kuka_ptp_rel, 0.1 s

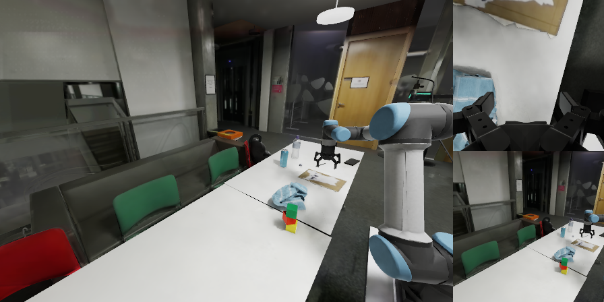R joints -237 -66 87 -107 -95 25, 438 -460 214, -10 0 -100, -98 -14 10, 85. Camera 289 706 720, 61 -71 -36, -76 -65 -2

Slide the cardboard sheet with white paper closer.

PTP_REL {A1 -1.32, A2 1.93, A3 -1.10, A4 -0.78, A5 -0.14, A6 0.17}
